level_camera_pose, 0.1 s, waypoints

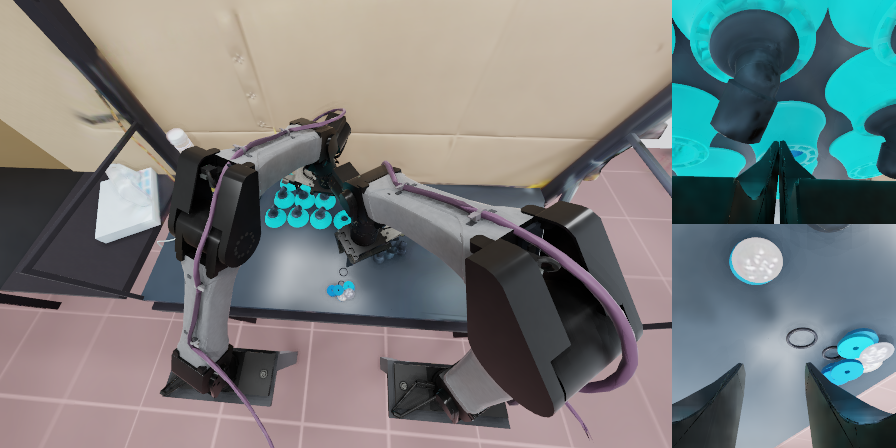R 13 539 191, 0 100 -2, 43 -2 -90, 36. L 18 550 373, 17 98 11, 23 -15 96, 0. Camera 587, -3 89 46, 100 3 0
R503635298500600498543498410036 L504637343517598511523485596000

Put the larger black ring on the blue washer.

R504635294500600499544499410036 L504638343517598511524485596000
